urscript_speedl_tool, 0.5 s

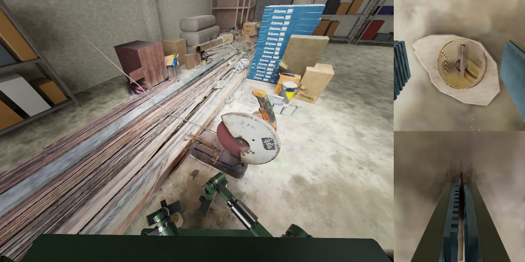R 38 917 266, 0 100 0, 47 1 88, 4. L -187 813 218, -14 94 30, 90 0 43, 59. Base. Camera 939, -2 70 72, 100 3 0

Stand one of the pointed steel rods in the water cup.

speedl(in_tool([-0.007, 0.125, -0.147, -0.06, 0.80, 0.30]), a=5) # right
rq_move(255) # right
speedl(in_tool([0.000, 0.000, 0.000, 0.00, 0.00, 0.00]), a=5) # left
rq_move(77) # left
set_base([0.000, 0.000, 0.000])
